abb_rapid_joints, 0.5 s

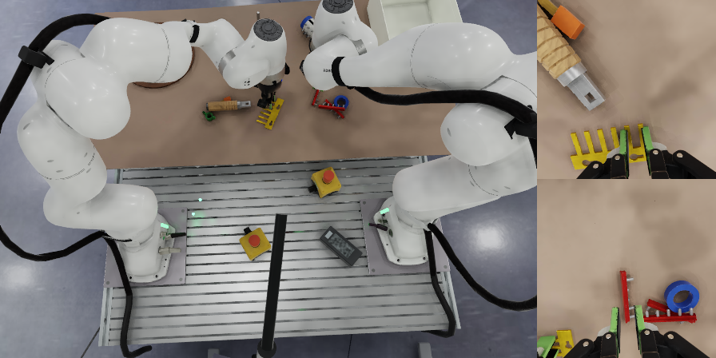R joints 4 -8 29 -142 5 137 53, 388 -163 58, -1 0 -100, -39 -92 0, 21. L joints -5 15 -44 -125 17 136 -122, 365 -8 13, 0 0 -100, 90 -43 0, 21. Camera -219 21 1083, 29 -1 -96, -6 -100 -1
T_ROB_R: MoveAbsJ [3.8,-7.8,28.7,-142.5,5.2,137.1,53.4], vmax, fine, tool0;
T_ROB_R: g_MoveTo 20.7;
T_ROB_L: MoveAbsJ [-5.5,15.0,-43.5,-125.0,17.3,136.4,-122.1], vmax, fine, tool0;
T_ROB_L: g_MoveTo 21.2;

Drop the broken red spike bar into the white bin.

T_ROB_R: g_MoveTo 20.2;
T_ROB_L: MoveAbsJ [0.1,0.7,-47.4,-131.0,-1.9,141.5,-101.8], vmax, fine, tool0;
T_ROB_L: g_MoveTo 0.3;
